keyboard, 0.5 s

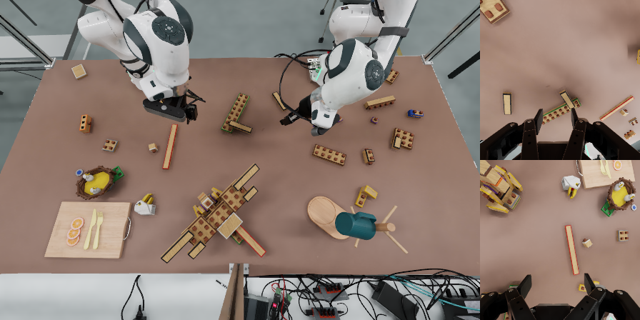R -253 641 400, -26 97 -5, -95 -24 21, 90. L 178 691 427, -41 89 20, -74 -19 -64, 51. Camera 939, -2 94 34, 100 2 0

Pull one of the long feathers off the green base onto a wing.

R> d44 f32 w31 k4 e1 L> a41 f40 w21 i5 q6 j3
